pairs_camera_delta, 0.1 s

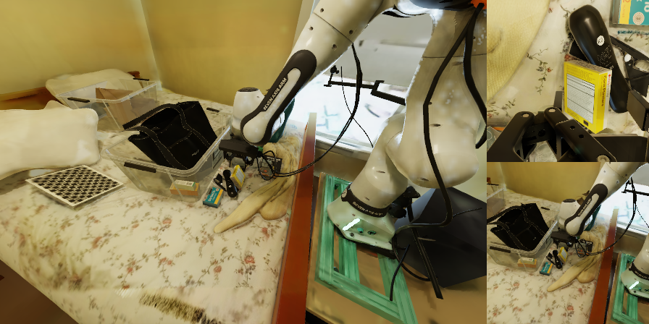R -26 24 713, -11 76 64, -97 -23 11, 68. Camera 596, 7 -78 -63

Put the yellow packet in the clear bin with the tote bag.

position x=-1 y=+2 z=+3 rotation rx=-0.4 ry=+0.3 rz=-0.8 grip=+1
